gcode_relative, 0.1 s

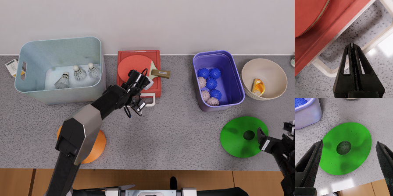R 248 -403 209, 71 -20 -67, -27 -96 0, 74. L 424 53 65, 31 -18 -94, -68 -73 -9, 4. Camera 121 6 873, 36 0 -93, 0 -100 0

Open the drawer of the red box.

T1 G91 G1 X0.0 Y0.0 Z0.0 A0.0 B0.0 C0.0 S74.0
T2 G91 G1 X1.7 Y-1.7 Z-8.3 A0.1 B0.1 C0.0 S3.5
